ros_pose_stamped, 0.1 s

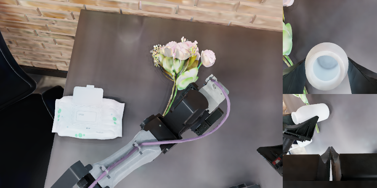R 118 -339 171, 72 18 -67, -54 -46 -71, 0. L 273 -227 90, 39 -69 -61, -87 -49 0, 64. Camera 49 -11 1056, 30 -6 -95, -20 -98 0
right_pose: {position: {x: 0.1184, y: -0.3389, z: 0.1713}, orientation: {x: -0.800, y: 0.439, z: -0.301, w: 0.277}}
right_gripper: {position: 0.0000}
left_pose: {position: {x: 0.2728, y: -0.2268, z: 0.0897}, orientation: {x: 0.775, y: -0.453, z: 0.381, w: 0.220}}
left_gripper: {position: 0.0642}

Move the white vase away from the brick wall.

right_pose: {position: {x: 0.1186, y: -0.3386, z: 0.1714}, orientation: {x: -0.800, y: 0.439, z: -0.301, w: 0.277}}
left_pose: {position: {x: 0.2645, y: -0.2225, z: 0.0747}, orientation: {x: 0.778, y: -0.456, z: 0.372, w: 0.222}}
left_gripper: {position: 0.0453}
